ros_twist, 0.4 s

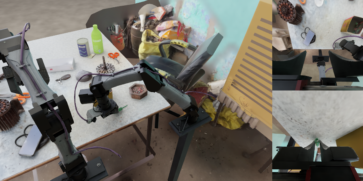R 238 29 23, 4 -19 -98, 98 18 0, 17. L 273 352 310, 49 1 -87, 1 -100 0, 87. Camera -426 276 829, 64 -36 -68, -49 -87 0

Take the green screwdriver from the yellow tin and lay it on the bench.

right_twist: {linear: {x: 0.002, y: 0.003, z: 0.007}, angular: {x: 0.02, y: -0.01, z: 0.00}}
right_gripper: {position: 0.032}
left_twist: {linear: {x: 0.000, y: 0.000, z: 0.000}, angular: {x: 0.00, y: 0.00, z: 0.00}}
left_gripper: {position: 0.087}
